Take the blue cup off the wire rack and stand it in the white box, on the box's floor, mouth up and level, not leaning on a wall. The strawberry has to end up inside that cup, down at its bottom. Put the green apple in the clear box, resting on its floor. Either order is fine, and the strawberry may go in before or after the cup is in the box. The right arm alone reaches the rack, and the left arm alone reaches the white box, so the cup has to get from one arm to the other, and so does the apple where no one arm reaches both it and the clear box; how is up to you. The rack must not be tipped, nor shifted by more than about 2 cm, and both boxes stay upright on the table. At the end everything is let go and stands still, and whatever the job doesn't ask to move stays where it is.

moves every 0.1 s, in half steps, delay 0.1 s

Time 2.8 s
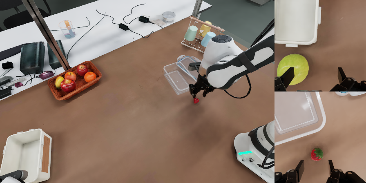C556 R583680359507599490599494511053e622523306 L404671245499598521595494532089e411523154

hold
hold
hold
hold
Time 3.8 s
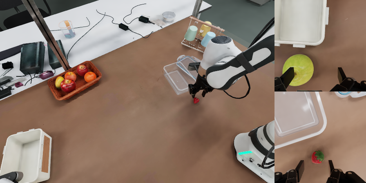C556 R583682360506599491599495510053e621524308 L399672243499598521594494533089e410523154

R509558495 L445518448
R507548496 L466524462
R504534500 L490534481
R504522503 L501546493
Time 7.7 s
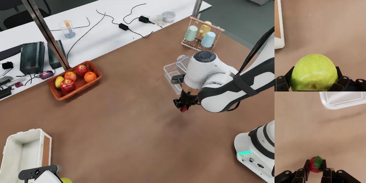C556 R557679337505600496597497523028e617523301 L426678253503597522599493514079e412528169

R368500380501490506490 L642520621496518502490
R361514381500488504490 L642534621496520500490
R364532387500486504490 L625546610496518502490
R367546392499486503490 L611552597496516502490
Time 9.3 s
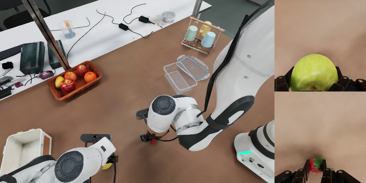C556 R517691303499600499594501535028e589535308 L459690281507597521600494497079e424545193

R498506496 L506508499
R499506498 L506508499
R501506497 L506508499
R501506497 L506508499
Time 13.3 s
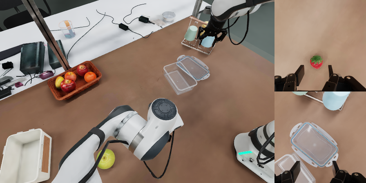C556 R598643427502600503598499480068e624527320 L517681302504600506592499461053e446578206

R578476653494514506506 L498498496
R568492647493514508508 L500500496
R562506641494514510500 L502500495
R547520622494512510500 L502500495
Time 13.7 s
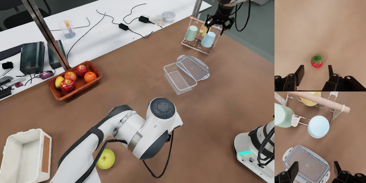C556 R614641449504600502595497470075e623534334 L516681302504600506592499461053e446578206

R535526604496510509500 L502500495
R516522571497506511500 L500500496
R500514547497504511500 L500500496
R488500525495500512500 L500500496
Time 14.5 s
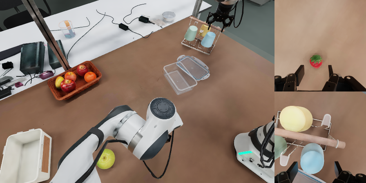C556 R623649466505600501593496463076e622547350 L517681302505600505592498462053e446578206

R482480496498498513500
R486482496498498510500
R494486497499498507500
R495490496
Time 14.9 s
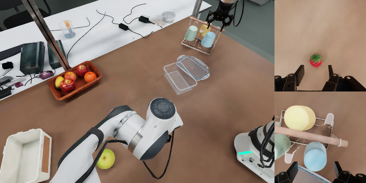C556 R621648466501600501593499463076e622547350 L517680301504600505592498461053e445577206

R497494495
R496496493
R496498493
R497500495
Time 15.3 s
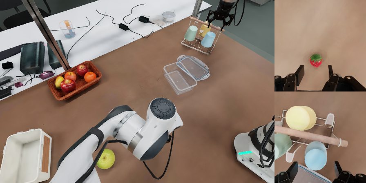C556 R621647466500600500593500464076e623547350 L516680301504600505592498461053e445577206

R497500495
R499502494
R502502495
R502502495
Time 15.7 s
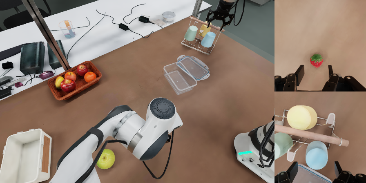C556 R621646466500600500593500464076e623546350 L516680301504600505592498462053e445577206

R503500496
hold
hold
hold
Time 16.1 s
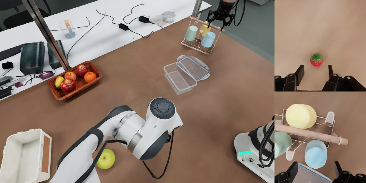C556 R621647465500600500593500464076e623546350 L516680301504600505592498462053e445577206

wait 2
R500502504
R500502504
R499510503 L501506502
R497520504 L500512504
R495542503 L502530508
R495560503 L504544512
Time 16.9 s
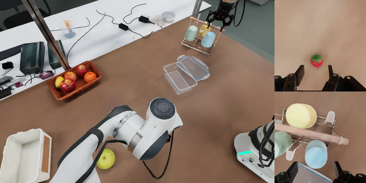C556 R621647465499600500593501464076e623546350 L516681302504600506592498462053e446577206

R497574506 L507558512
R498582508 L509564513
R499570512 L511558517
R499554512 L512548518
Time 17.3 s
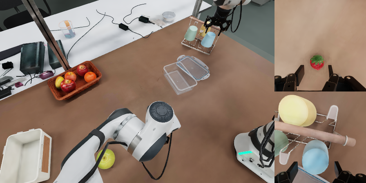C556 R620655464500600500593500464076e622547351 L515686301503600505592499462053e446579206

R498534513 L512534518
R498520513 L512524518
R498512513498502501460 L511518517
R498512513498502501460 L509514518
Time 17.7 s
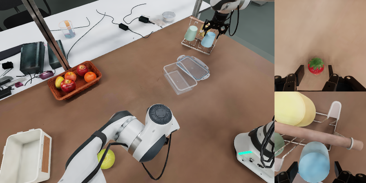C556 R620660464500600500593500464076e622549352 L516691301504600505592498462053e447583207

R498512513498502501460 L509514516502500499460
R498514513498502501460 L509514516502500499460
R497514511498502501460 L509516516502500499460
R497514511498502501460 L510516515502500499468
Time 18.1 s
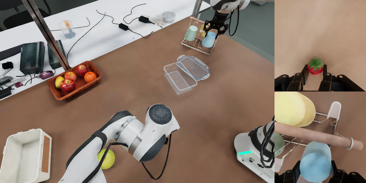C556 R620660464500600500593500464062e622549353 L516691302504600505592498462030e447583207

R497514511 L509518513502500499473
R497514511 L509518513502500499473
R497514511 L508518514502500499473
R498514510 L508518514
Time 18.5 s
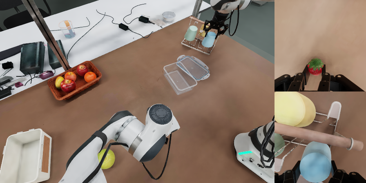C556 R620660464500600500593500464062e622549353 L516691302504600505592498462028e447583207

R498514510 L508518514
R499514507 L507518512
R499514507 L506518511
R501514506 L503516505
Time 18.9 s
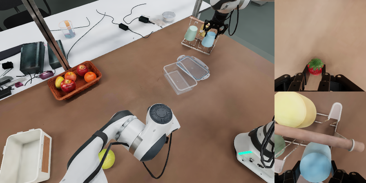C556 R620660465500600500593500464062e622550353 L517691303505600506592498462028e447584207

R500514504 L498516501
R500514504 L496516497
R500514504 L495516496
R500514504 L495516496
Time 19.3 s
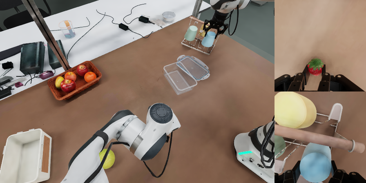C556 R620660465500600500593500464062e622550353 L518691304505600507592498462028e448585207

R499506503 L495504496
R499498503 L494494497
R501474502 L491462496504504498490
R500452504 L487430498507506496490
R502416504 L472380499514510492490
R502386504 L454336495519512490490
R499358494500500504490 L429304490524516485490
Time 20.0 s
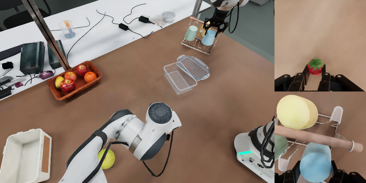C556 R619658466499600499593500464062e622550353 L519688307508599510591497460028e447584207

R497342481499498512490 L407292479525518484490
R479342461496496522490 L388298469528518485490
R462348446496492534490 L377310462528520485490
R434368420493490547490 L372324455528520485490
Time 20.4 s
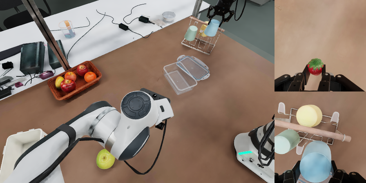C556 R617637465492600498593507464062e624545349 L510658315521594527587495451028e434561202

R413386401491486555490 L370334456525520484490
R394412378488486559490 L368340457528520485490
R384432360488484559490 L370344461528518485490
R376450349490486558490 L374346463529518487490
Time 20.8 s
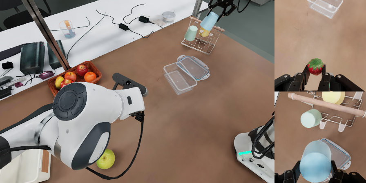C556 R602621455464593492589532468062e628539342 L493633317535586538581493442028e418544192

R374458341490486558490 L376350464530518488490
R373466335491488555490 L384354469533520489490
R376468333490488553490 L390362477536520490490
R378472332492488552490 L414388492537520489490
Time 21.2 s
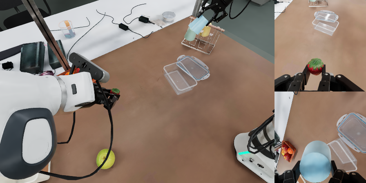C556 R581616437438576483577556471062e629533333 L475608320549573548575493434028e406535181

R379474334492488552490 L437410505539520488490
R379476334492490552490 L471446513535520488490
R380478335492490552490 L500470521530518488490
R378478336492490549490 L524494519522516490490
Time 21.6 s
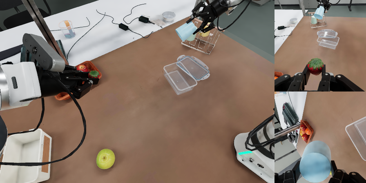C556 R560613417420554474559575471062e628529325 L463592325559558556568502427028e397533176

R378478336492490549490 L537502519517514489490
R376478337492490549490 L538502507510510493490
R379480338492490549490 L534498495507506496490
R380480340492490549490 L532494487504504500490
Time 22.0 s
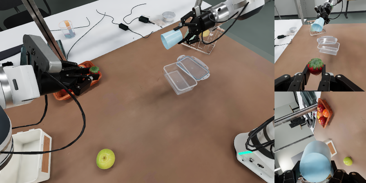C556 R539610397409527467537588470062e626527322 L463593329565550558565504424028e390538181

R381482342491490550490 L531492481
R380482344491490550490 L530492479502504504490
R380488349491490550490 L527492479502504504490
R380494353491488550490 L521496480
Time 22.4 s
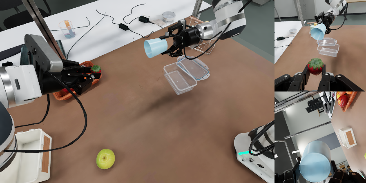C556 R519606375407499462512593466062e621528322 L465592330566548558564504424028e389539183

R378496357489488551490 L511502483
R380498360489488551490 L501508486
R381500367489488551490 L494510489
R395500384491490543490 L491506491
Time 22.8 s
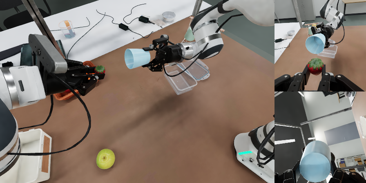C556 R499603355414471458488592462062e613532328 L468591328566548557563505423028e390538182

R407500403493490538490 L492502493
R434500431495492528490 L491500496
R453500450497494520490 L494498497
R475500470499496512490 L496500497
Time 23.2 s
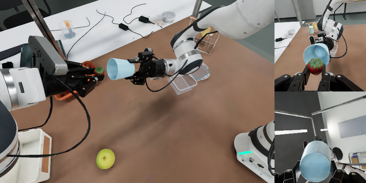C556 R486603341423453457472586457062e604540336 L467592328565549558564506423028e390538182

R490500478500496504490
R499500480
R500500479
R501500477
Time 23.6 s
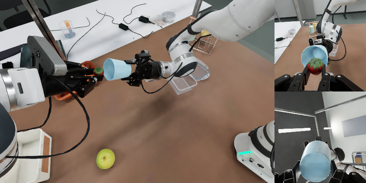C556 R483603341425450457469584456062e601544339 L467592327565549558564506423028e390537181

R501500477
R501502477
R503502480
R504502486
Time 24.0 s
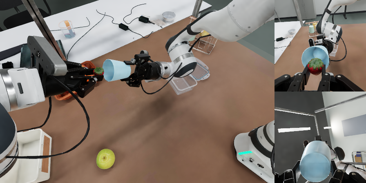C556 R483603339425450457469584456062e601544339 L467592327565549558564506423028e390537181

R507502492
R508502498
R508502498
R506500499
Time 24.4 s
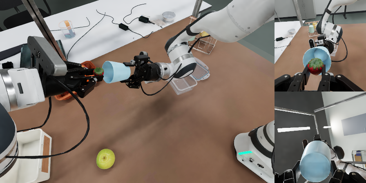C556 R483603338425450456470584455062e601544338 L467592327565550558564506423028e390537181

R506498499
R505496497
R503496496
R503496496
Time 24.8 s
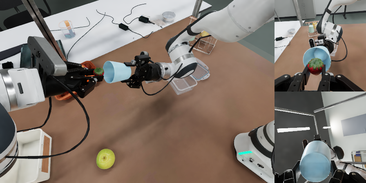C556 R483604339425450456470584456062e601543338 L467592327565550557564505423028e390537181

hold
hold
hold
hold
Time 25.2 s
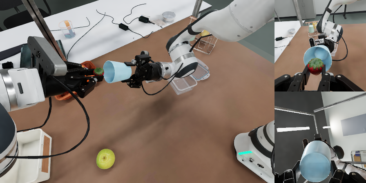C556 R484603338425451456470585456062e601542337 L467592327565550557564505423028e390537181

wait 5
L504502503
L507504505
L517510514
L527514520
L537520530
L545524537
L545524542
